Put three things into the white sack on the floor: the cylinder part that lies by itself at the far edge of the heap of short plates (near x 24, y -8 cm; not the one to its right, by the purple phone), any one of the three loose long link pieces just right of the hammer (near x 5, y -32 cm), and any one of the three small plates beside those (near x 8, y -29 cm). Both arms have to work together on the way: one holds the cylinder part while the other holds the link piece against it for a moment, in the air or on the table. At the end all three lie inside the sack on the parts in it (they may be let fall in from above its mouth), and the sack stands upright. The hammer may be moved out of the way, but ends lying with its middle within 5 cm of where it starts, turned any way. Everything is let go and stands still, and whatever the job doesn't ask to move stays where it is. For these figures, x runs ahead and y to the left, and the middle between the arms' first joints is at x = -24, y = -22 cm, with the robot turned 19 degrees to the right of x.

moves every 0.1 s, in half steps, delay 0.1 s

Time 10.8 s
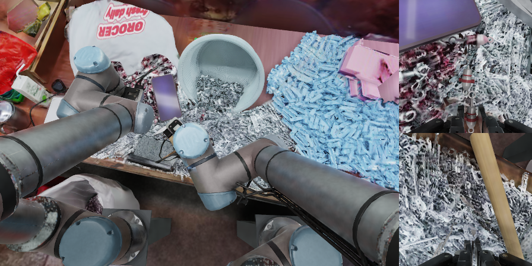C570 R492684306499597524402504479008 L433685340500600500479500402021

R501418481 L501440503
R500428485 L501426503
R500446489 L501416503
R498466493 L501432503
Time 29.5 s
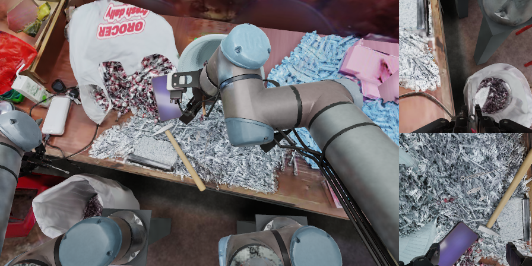C570 R494642326467593514448494415088 L380659285514599496460502408012

R732458522479532466500 L407634358507514520490
R732458522479530466500 L423658373505512515490
R733458520479530466500 L441680393504510512490
R731458519479530466500 L454694409503508510490
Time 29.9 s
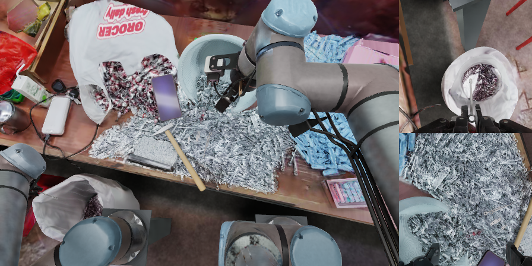C570 R522638329482598509436496423088 L368674269505600499454502411012

R714462519480528469500 L467686425502506507490
R697466517481528471500 L476674435502504507490
R644474511486520480500 L487626452
R596482507492514486500 L492582467
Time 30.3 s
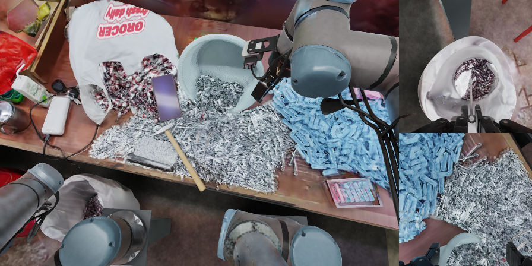C570 R548633332496600503427499432088 L363696259502600500451501413012

R554490504497508492500 L497546480
R527494502 L497522490
R514498501 L498510495
R508498501 L499504497
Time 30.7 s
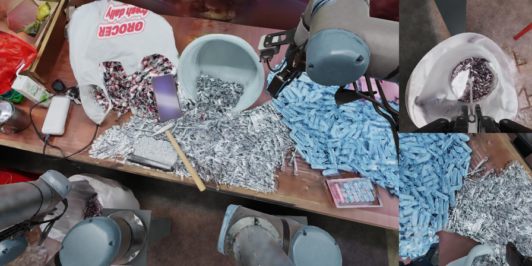C570 R556632332500600500424500435088 L363703256501600501451501413012

R504500501
hold
hold
hold
L498502499500500500540
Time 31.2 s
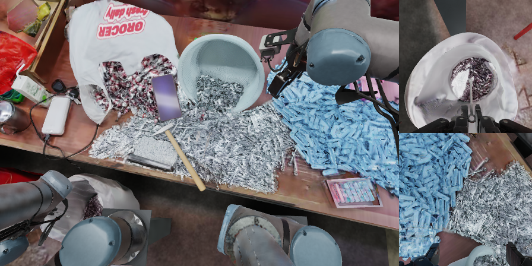C570 R557632332500600500424500435088 L363704256501600501451501413012

L498502499500500500540
L498500499500500500540
L500500500500500500540
L500500500500500500540
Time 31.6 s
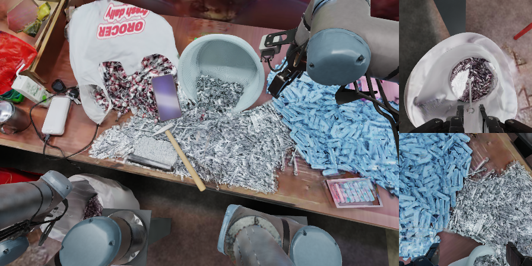C570 R557632333500600500424501435088 L363704256501600500451501413029

L500500500500500500540
L503470510500500500537
L506442517500500500536
L511394532500500500525
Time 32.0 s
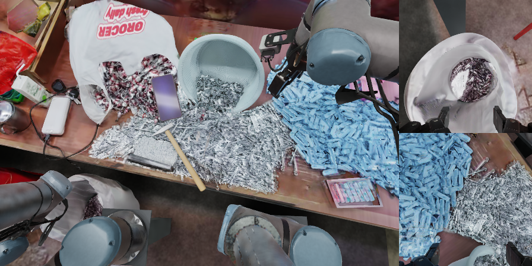C570 R557632333500600500424501435088 L363703256501600500451501413069

L515356544500500500512
L525328557
L535310565
L557312578500504500500
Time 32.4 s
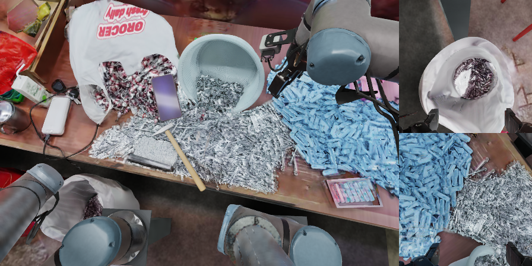C570 R557632333500600500424501435088 L364688261501600500451500413088

L576318590
L602340602497516501500
L622362612495524502500
L642394620493530502500
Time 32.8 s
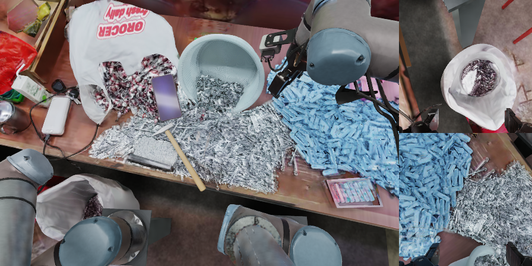C570 R557632333500600500424501435088 L372667272501600500449500414088

L655420625490534503500
L667444628490536503500
L674458626490536503500
L683470621490536503500
